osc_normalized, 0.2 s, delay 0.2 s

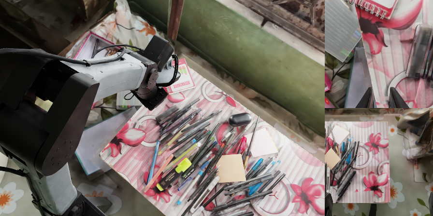R 274 -276 418, 45 0 -89, 0 -100 0, 98. L 358 280 86, 16 4 -99, -16 -98 -7, 18. Camera 161 77 774, 26 21 -94, 62 -78 0

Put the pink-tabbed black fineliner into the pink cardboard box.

[0.000, 0.000, 0.000, 0.000, 0.000, 0.000, -1.00, 0.128, -0.127, -0.014, -0.027, 0.001, -0.035, 0.65]
